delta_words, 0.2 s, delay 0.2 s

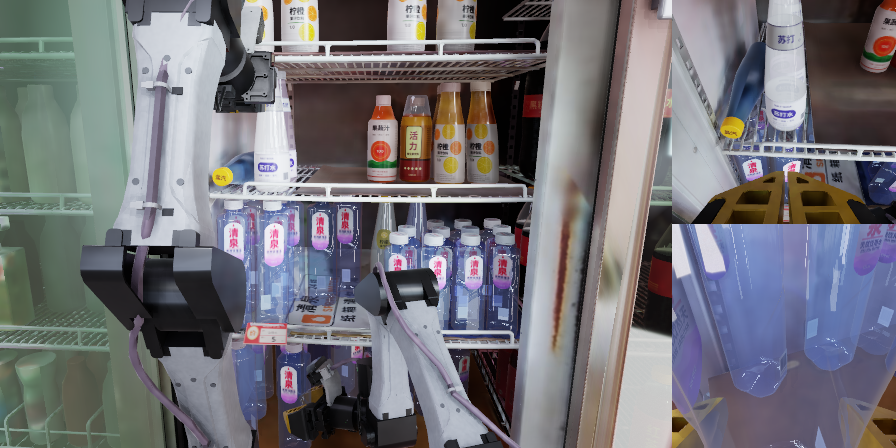R -76 554 811, -89 18 42, 44 2 90, 56. L -119 -17 648, 3 34 94, 100 0 -4, 0. Camera 651, 0 22 97, 100 0 0

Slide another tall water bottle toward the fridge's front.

R left 2 up 12 near 13 tipaway 2 ccw 5 tipleft 1 close 26 L right 0 tipaway 0
